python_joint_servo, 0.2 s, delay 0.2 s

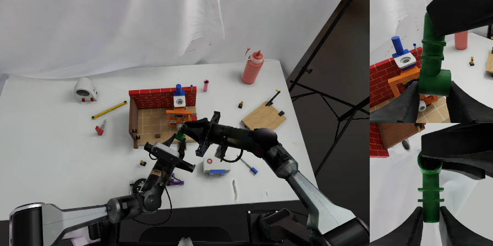R joints 24 75 -50 88 46 94, 267 -19 318, 34 90 -27, -87 41 27, 17. L joints -74 82 -40 -79 -49 62, 254 10 254, 88 -39 -27, -43 -89 -15, 27. Camera -7 -10 940, 42 0 -91, -3 -100 -1
right.servo_j([0.424, 1.311, -0.877, 1.532, 0.795, 1.636])
right.gripper.move(0.017)
left.servo_j([-1.289, 1.431, -0.695, -1.372, -0.849, 1.089])
left.gripper.move(0.027)

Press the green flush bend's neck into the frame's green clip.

right.servo_j([0.425, 1.312, -0.877, 1.522, 0.797, 1.638])
right.gripper.move(0.000)
left.servo_j([-1.295, 1.437, -0.697, -1.365, -0.857, 1.083])
left.gripper.move(0.043)
